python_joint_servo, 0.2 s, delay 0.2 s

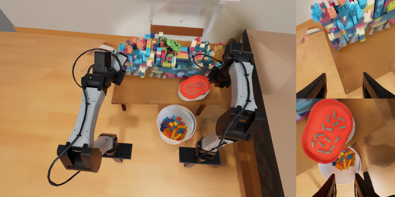R joints -8 89 92 -79 -3 19, 314 -267 231, 26 2 -97, -44 -89 -14, 26. L joints -2 61 67 -47 5 22, 311 204 287, 75 -11 -65, -34 -91 -23, 47. Camera -179 37 891, 50 2 -87, 6 -100 1
right.servo_j([-0.145, 1.548, 1.601, -1.372, -0.061, 0.329])
right.gripper.move(0.026)
left.servo_j([-0.029, 1.071, 1.178, -0.825, 0.089, 0.386])
left.gripper.move(0.047)

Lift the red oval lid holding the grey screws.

right.servo_j([-0.120, 1.704, 1.540, -1.282, -0.068, 0.694])
left.servo_j([-0.174, 0.966, 0.932, -0.508, 0.100, 0.571])
left.gripper.move(0.046)
